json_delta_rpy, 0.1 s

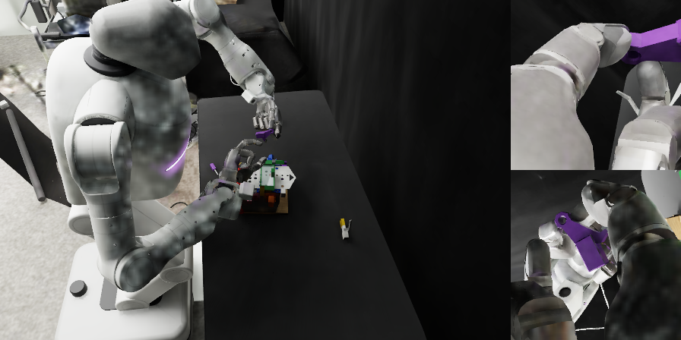R 381 27 223, 92 38 -2, 21 -56 -80, 37, tips -48 -72 198, -46 -118 199, -24 -78 97, -5 -82 91, 16 -87 80. L 427 123 228, -22 -95 24, 11 -26 -96, 12, tips -42 84 193, -42 104 193, -25 77 99, -5 79 94, 14 83 85. Camera 259 -829 1058, 8 68 -73, 99 -12 0

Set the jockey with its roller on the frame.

{"right": {"position": {"x": 0.0, "y": 0.8, "z": -0.4}, "rotation": {"roll": 0.2, "pitch": 0.3, "yaw": 0.0}, "grip": 0.43}, "left": {"position": {"x": -0.2, "y": -1.4, "z": 0.6}, "rotation": {"roll": -0.5, "pitch": -0.1, "yaw": 0.2}, "grip": 0.00}}
